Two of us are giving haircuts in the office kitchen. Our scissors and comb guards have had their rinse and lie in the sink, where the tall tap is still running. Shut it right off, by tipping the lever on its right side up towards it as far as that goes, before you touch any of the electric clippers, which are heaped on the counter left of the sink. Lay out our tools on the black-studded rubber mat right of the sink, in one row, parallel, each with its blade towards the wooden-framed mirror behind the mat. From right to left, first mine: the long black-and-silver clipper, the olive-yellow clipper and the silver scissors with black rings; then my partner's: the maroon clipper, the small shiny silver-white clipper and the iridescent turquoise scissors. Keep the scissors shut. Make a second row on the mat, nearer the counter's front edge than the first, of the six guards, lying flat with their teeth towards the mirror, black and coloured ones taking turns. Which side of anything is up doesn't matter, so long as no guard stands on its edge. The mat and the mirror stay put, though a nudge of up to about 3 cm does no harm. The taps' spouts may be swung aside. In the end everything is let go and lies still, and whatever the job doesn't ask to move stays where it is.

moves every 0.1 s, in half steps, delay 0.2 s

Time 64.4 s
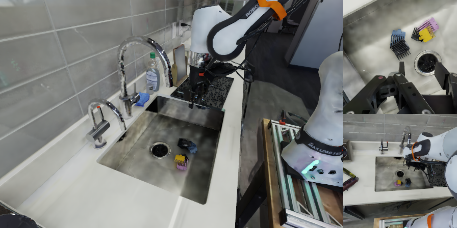C537 R530599395502600496426499433048e615462359

R499488415504506507505
R498488414504508507500
R496488404504510507500
R499488418503508506500
R498490416503508506500
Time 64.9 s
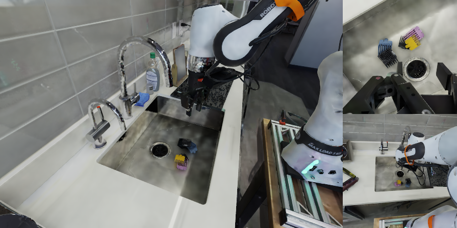C537 R526597378501600496423498437053e618462356

R499490415503508506500
R496490407503510506500
R500490419503508506500
R499490418503508506500
R496490415501508507500
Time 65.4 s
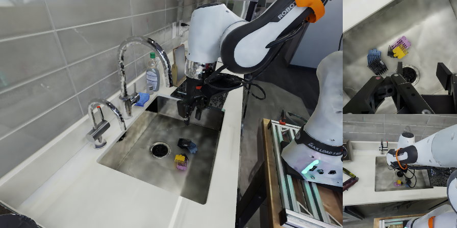C537 R523596364501600496420499440053e618461354

R494490406501510507500
R496492421501508507500
R495492419500510506506
R492490416500510506506
R486490408500512506500
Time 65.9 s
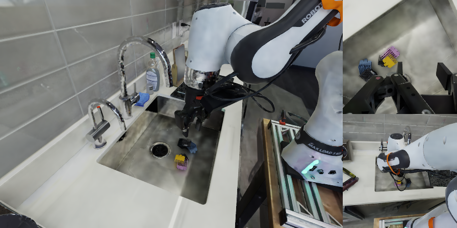C537 R521595350500600497418498443054e618461352

R486492422500510506500
R485496418498510504500
R483500416498510504500
R479500406498510504500
R483502422500510503500
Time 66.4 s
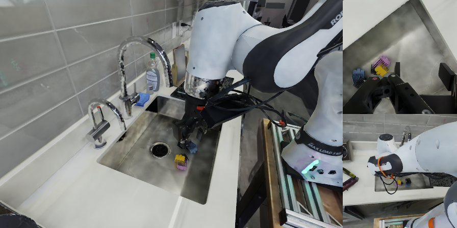C537 R519593335498600498415497447059e617461349

R482502418500510503504
R482502415500510503500
R479502406500510503500
R485502423500508503500
R483504422500510503500
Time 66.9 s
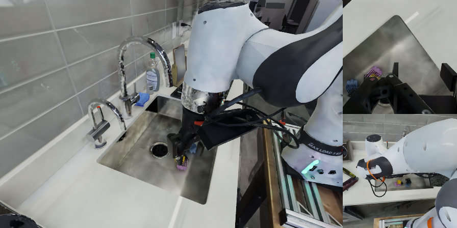C537 R516593321497600497413496451063e614462346

R483504419500510503500
R479502409500510503500
R485502426501508501500
R485504423503508503505
R483504422503508503505
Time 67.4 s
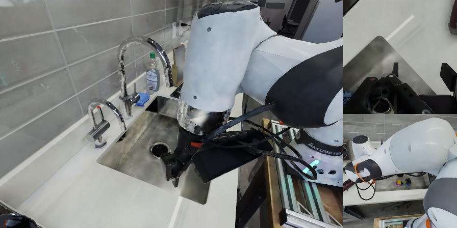C537 R512593305496600496411495455063e609463343

R482502412503510503500
R486502428504508502500
R485504426504508502500
R483504422504508502500
R482502418504510502500
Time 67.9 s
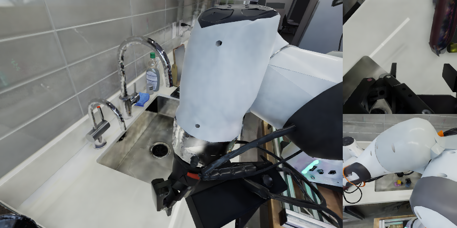C537 R509593290495600496409494460069e603466339

R486502428503508500500
R487502435503506500500
R488502445504506502500
R490502452504506502500
R492502457504506502500
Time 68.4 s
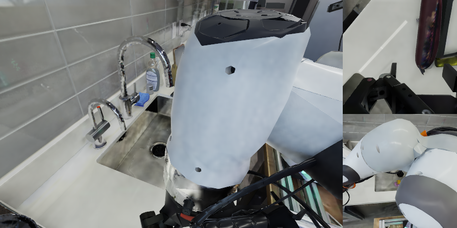C537 R506593277495600496407493464069e598468335

R495502463
R496502470
R498500474
R498500477
R499500479504504502500
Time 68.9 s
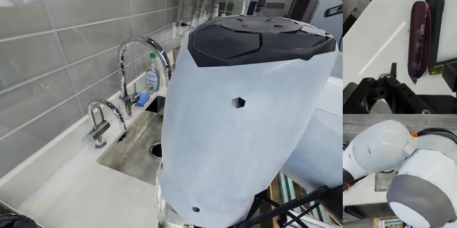C537 R504593270494600496406493466069e595471332

R500500477
R502500482
R503500489
R504500493
R506498497
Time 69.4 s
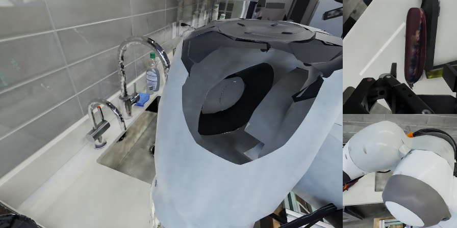C537 R504593267494600496406493467069e593472330

R506498497
R506498497
R506498497
R504498499
hold
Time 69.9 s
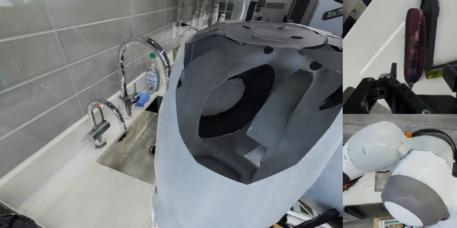C537 R504593266494600497406493467069e593472330

hold
hold
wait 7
R494526511500498511505
R488554520500496520505
R484580527499496525500
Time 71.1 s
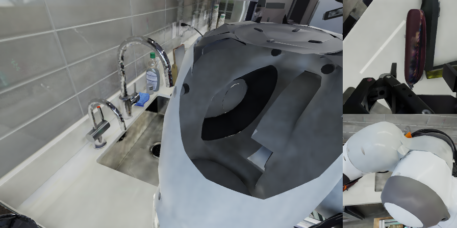C537 R504593266493600498406493467070e593472330

R487598527499496525500
R491590517498496518500
R494576503497498511500
R494560494497498506500
R492550491
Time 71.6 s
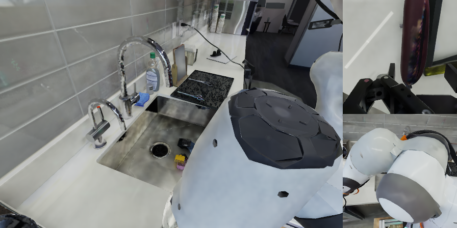C537 R501605271481598500408482465074e590474329

R490546490
R487546490
R487536490
R486536488
R485534487
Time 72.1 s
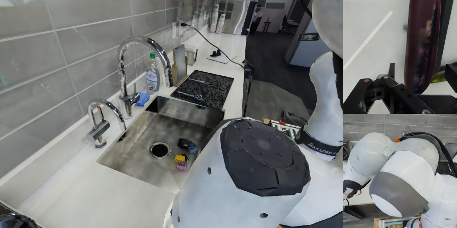C537 R500613272480598500408481464074e587477326

R485534487
R488528487
R488528487
R488528487
R486530488
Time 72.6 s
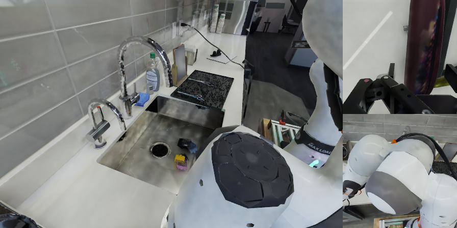C537 R499617272480598499408482464074e584479325

R487530490
R489526488
R490520490
R492516489
R492512489
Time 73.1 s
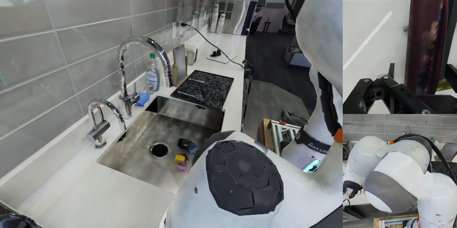C537 R499620271480598499408482464074e583481324

R492512489
R493512490
R495512491
R497510494
R497504497
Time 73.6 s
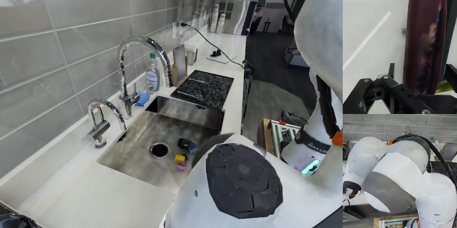C537 R498620271479598499409480464074e582481323

hold
hold
hold
hold
hold
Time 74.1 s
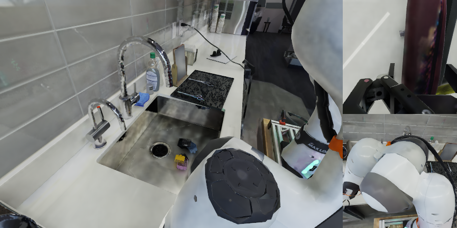C537 R497621270479598498409480464074e582482322

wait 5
R503498503500500500460
R503498503500500500460
R503498503500500500460
R503498503500500500460
R503498503500500500460
R503498503500500500460
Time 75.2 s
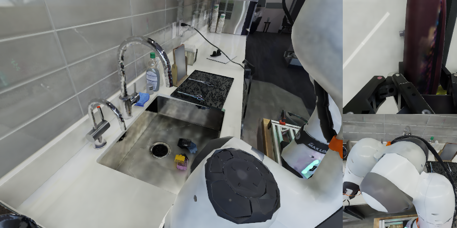C537 R497621270479598498409480464050e582482322

R503498503500500500460
R503498503500500500460
hold
hold
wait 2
R501476501
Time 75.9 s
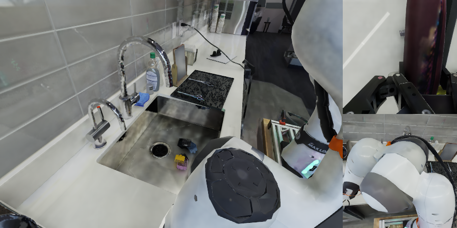C537 R498621270479598498409480464049e582482323

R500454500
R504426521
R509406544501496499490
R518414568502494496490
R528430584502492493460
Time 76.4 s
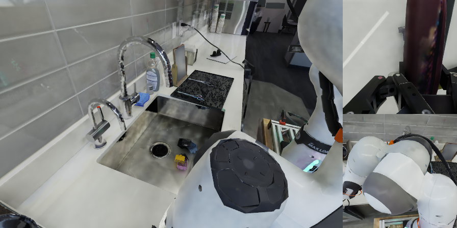C537 R497617271478597498409479465048e584480325

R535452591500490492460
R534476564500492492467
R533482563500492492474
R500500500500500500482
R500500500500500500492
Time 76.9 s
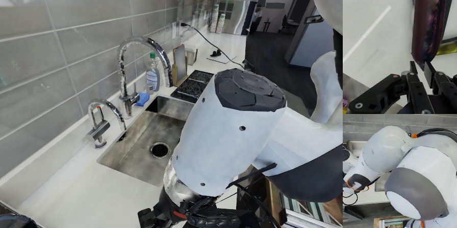C537 R500605288479598500410480462009e593471333

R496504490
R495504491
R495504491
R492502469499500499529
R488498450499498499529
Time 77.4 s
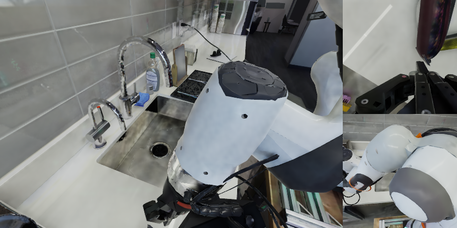C537 R501604289478598500410480462000e595470335

R487498440497498500526
R483498436499498499540
R483502442499500499540
R481506449500500497533
R480510456500500497523
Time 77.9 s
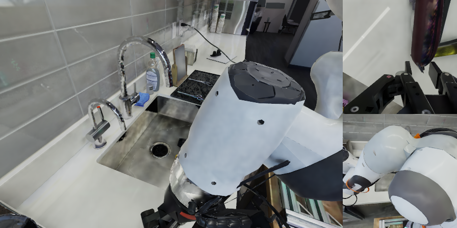C537 R501602283477597498410478461037e595470334

R480512459500500494514
R480512461500500494505
R481510460
R484510460
R485512461
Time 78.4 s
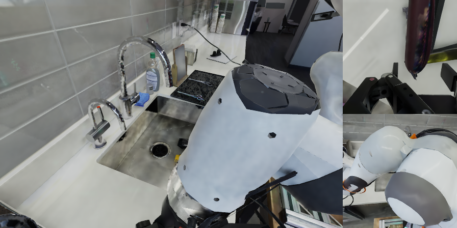C537 R500601278477597498411478461065e594471332

R487512469
R488514473
R488514479
R489514480
R489512480
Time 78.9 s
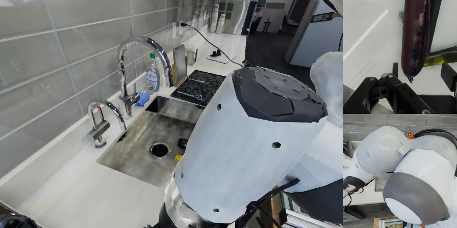C537 R499601276477597498411478461065e593472331

R489512480
R489512480
R493510484
R496506490
R499502496
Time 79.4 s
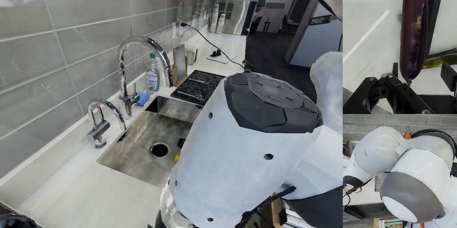C537 R498602274479598498410480461065e592473330

hold
R503496503
R503496503
R504496504
R504496504
R504496504
R504496504
R504496504
R504496504
R503522509497498497505
R500548511494496494505
R498550513493496496500
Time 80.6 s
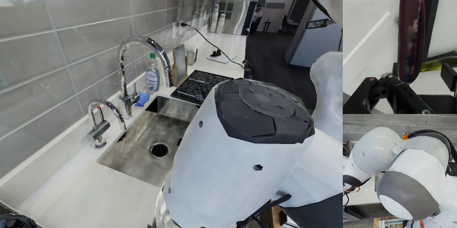C537 R497603273480598498410480462066e590474329

R490556507494496497500
R486556500494496500500
R485556493
R482554490
R482542490
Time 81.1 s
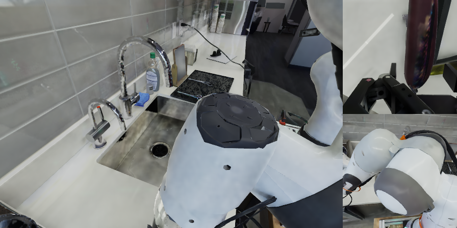C537 R498610275483598497410483461070e587476329

R478538491
R475534494
R473534492
R473530495
R473530495
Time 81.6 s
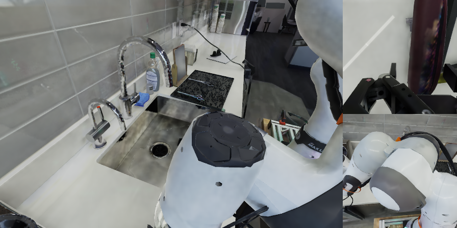C537 R499615275484599496410483460070e584478328

R473530495
R473532495
R473532495
R476528495
R476522495
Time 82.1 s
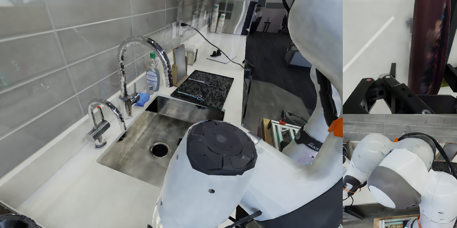C537 R498619275484599495410483461070e582480327

R476518495
R477514497
R477514497
R480514497
R482514498
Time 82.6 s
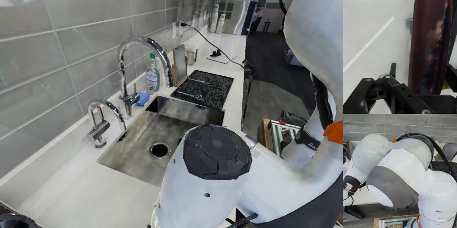C537 R497620274484599495410483461070e581481326

R487510498
R493506498
hold
hold
R501496501
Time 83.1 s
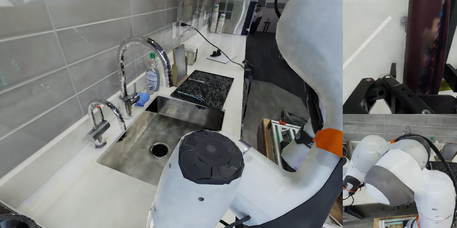C537 R495622274482598494410481460070e579483326

R503496500
R503496500
R503496500
R504496502
R504496502
R504496502
R504496502
R504496502500502500460
R504496502500502500460
R504498502500502500460
R504498502500502500460
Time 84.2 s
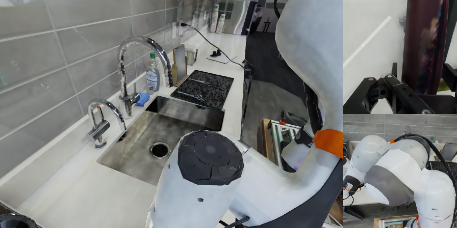C537 R495622274482598494410481460062e579483326

R504500502500500500460
R504500502500500500460
R504500502500500500460
R504500502
R504500502
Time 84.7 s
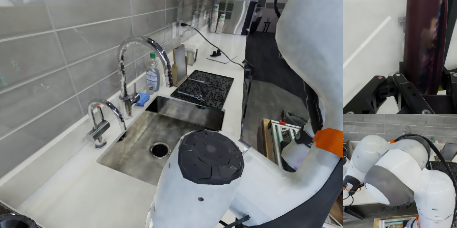C537 R495622274482598494410481460049e579483326

hold
hold
R500494500
R499490499
R499478499
R497468497
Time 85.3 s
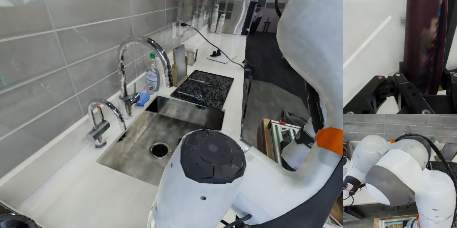C537 R495622274482598494410481460049e580482326

R497448500
R499434501
R505422520
R512416536502498496490
R520428561500496494490
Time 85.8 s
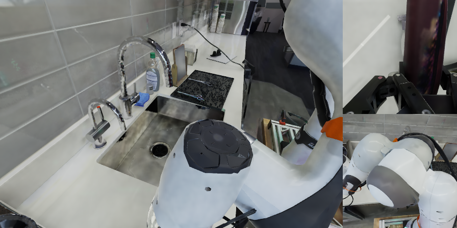C537 R495617275481598495410480460049e582480328

R524440580502492493490
R525454587500490494490
R528464590500490494490
R529468588499490493490
R529470586499490493490
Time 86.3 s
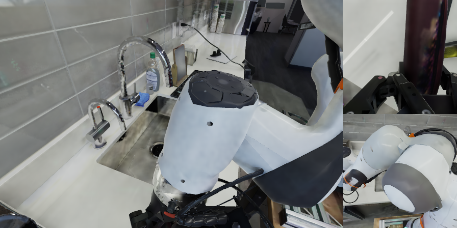C537 R497607287482598496411482459049e590473334

R528468584500488494490
R526466585500488494490
R526466583499488496490
R526468585499488496490
R525470584499490496490
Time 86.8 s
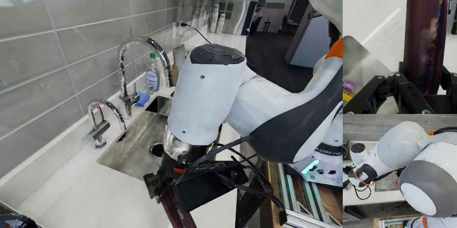C537 R502604304485599497412486455049e597468340

R521472577499490496490
R514476561499492496490
R509478550499492499490
R506480541499492499490
R505480534497492497490
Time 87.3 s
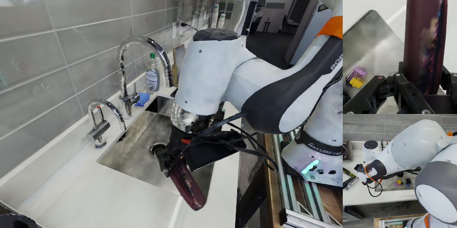C537 R507602319488599498413488452049e603465345

R501480530497494497490
R499480525496494498490
R497482523497494500490
R497482520497494500490
R495482518497494500490
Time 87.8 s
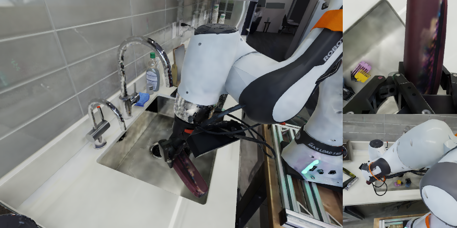C537 R509601326489599498414489450049e606464346

R495482518497494500490
R494482514
R493484510
R491484505
R490484501
